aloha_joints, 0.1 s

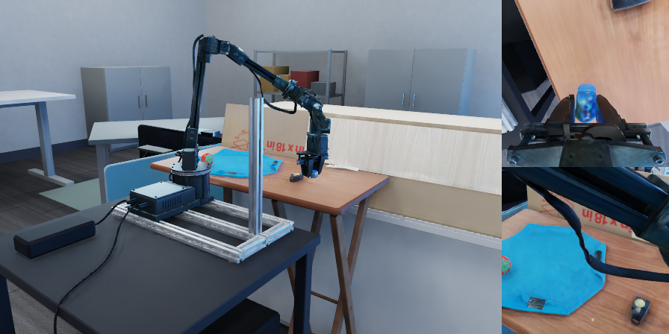R joints -49 8 24 1 58 57, 192 -226 61, 0 0 -100, 95 -30 0, 21. Camera -671 -693 337, 77 58 -26, 61 -80 1
[-0.862, 0.133, 0.419, 0.016, 1.008, 0.991, 0.43]

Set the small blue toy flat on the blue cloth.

[-0.825, 0.116, 0.433, 0.015, 1.012, 1.024, 0.00]
